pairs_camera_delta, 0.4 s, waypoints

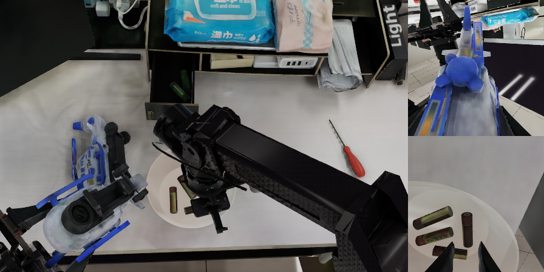R -2 113 834, -3 47 88, 27 86 -44, 23. L -177 123 656, 74 -58 34, -65 -74 13, 71. Camera 849, 5 -45 -89

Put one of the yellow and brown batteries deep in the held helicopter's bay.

R: position x=-5 y=+18 z=+34 rotation rx=+0.2 ry=+0.0 rz=+0.4 grip=-1 | L: position x=+0 y=+0 z=+0 rotation rx=+0.1 ry=+0.0 rz=+0.1 grip=-40
